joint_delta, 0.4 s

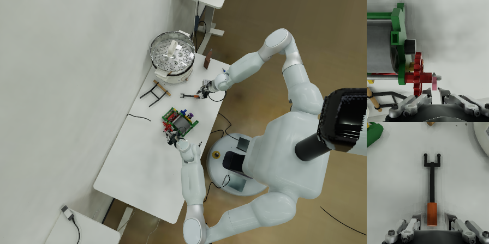R joints 15 29 -90 97 98 -18 20, 487 -297 15, 45 13 -89, 29 -96 0, 38. L joints -3 -48 63 -103 82 -21 43, 569 51 138, 62 -27 -74, 39 92 -1, 14. Camera 390 213 1336, 9 -21 -97, -93 -37 0

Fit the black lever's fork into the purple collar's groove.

R500502501499502500500462 L500500500500500500500499
